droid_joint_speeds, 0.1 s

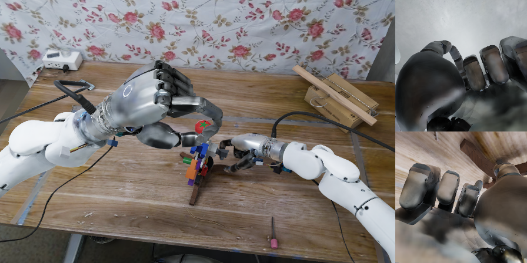R joints -28 -53 -48 -87 -15 17 20, 536 -89 63, -20 68 -71, -96 -28 1, 30, tips 30 -139 245, 30 -178 245, 29 -143 144, 51 -138 138, 63 -148 117. L joints 32 58 30 -126 21 -38 23, 306 -51 540, -5 -96 -27, 28 -27 92, 0, tips -35 164 222, -36 171 222, -14 157 133, 6 159 130, 23 168 117. Camera 36 -36 891, 60 4 -80, 6 -100 0

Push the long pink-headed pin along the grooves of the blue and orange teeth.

[0.00, 0.00, 0.00, 0.00, 0.00, 0.00, 0.00, 0.66, 0.000, 0.000, 0.000, 0.000, 0.000, 0.000, 0.000, 0.000, 0.000, 0.000, 0.000, 0.000, 0.000, 0.000, 0.000, -0.50, -0.02, 0.20, 0.23, 0.57, -0.37, -0.42, 1.00, 0.000, 0.000, 0.000, 0.000, 0.000, 0.000, 0.000, 0.000, 0.000, 0.000, 0.000, 0.000, 0.000, 0.000, 0.000]
